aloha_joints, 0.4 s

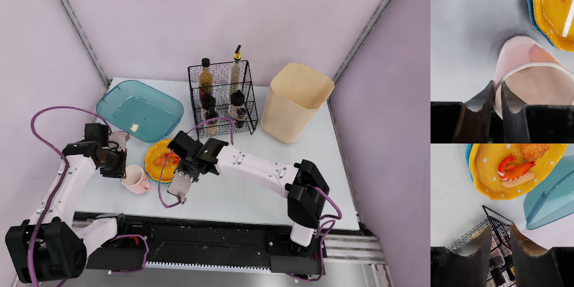R joints 62 107 89 -45 4 -102, 252 86 144, 27 38 -88, 23 86 45, 19. L joints 8 64 47 -55 6 9, 197 320 98, 33 -8 -94, -6 -100 6, 7. Camera -114 -8 864, 51 0 -86, 4 -100 2
[0.143, 1.124, 0.812, -0.959, 0.111, 0.160, 0.08, 1.087, 1.863, 1.552, -0.785, 0.067, -1.775, 0.22]

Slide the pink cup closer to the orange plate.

[0.143, 1.119, 0.813, -0.964, 0.101, 0.153, 0.35, 1.087, 1.863, 1.552, -0.785, 0.067, -1.775, 0.23]
